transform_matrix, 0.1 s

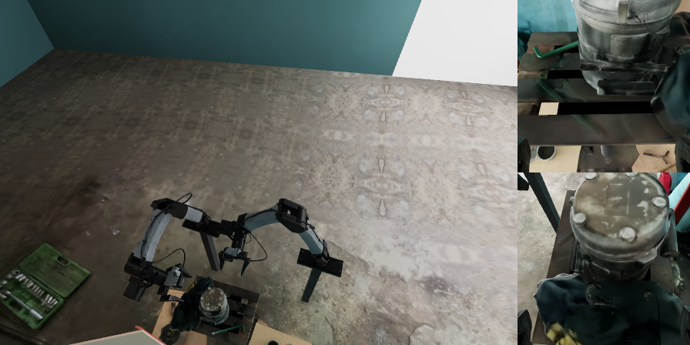R 352 -196 167, -12 75 -66, 99 15 -1, 93. L 199 -59 95, 85 4 -52, 5 -100 1, 94. Camera 619 210 1324, -62 -21 -76, -32 95 0
right matrix: -0.090 0.988 -0.122 0.352 0.649 0.151 0.745 -0.196 0.755 -0.012 -0.655 0.167; gripper: 0.093
left matrix: 0.518 0.055 0.854 0.199 0.034 -0.998 0.044 -0.059 0.855 0.006 -0.519 0.095; gripper: 0.094

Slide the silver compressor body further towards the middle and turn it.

right matrix: -0.093 0.988 -0.121 0.352 0.649 0.152 0.745 -0.196 0.755 -0.010 -0.656 0.167
left matrix: 0.507 0.064 0.860 0.201 0.015 -0.998 0.065 -0.054 0.862 -0.020 -0.506 0.097
